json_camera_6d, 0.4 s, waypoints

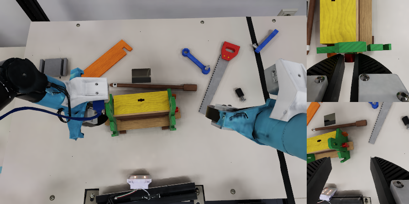R 149 23 429, -29 -14 95, 94 14 31, 60. L -134 26 563, 41 27 87, 11 94 -34, 16. Camera 619, 0 -34 -94
{"right": {"position": [0.149, 0.023, 0.429], "rotation": [0.177, -0.980, -0.095, 0.941, 0.140, 0.308], "gripper": 0.060}, "left": {"position": [-0.134, 0.026, 0.563], "rotation": [0.905, -0.234, -0.356, 0.109, 0.935, -0.337], "gripper": 0.016}}

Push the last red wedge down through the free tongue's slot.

{"right": {"position": [0.149, 0.023, 0.429], "rotation": [0.177, -0.980, -0.093, 0.941, 0.141, 0.307], "gripper": 0.060}, "left": {"position": [-0.132, 0.032, 0.566], "rotation": [0.906, -0.228, -0.356, 0.099, 0.934, -0.344], "gripper": 0.000}}
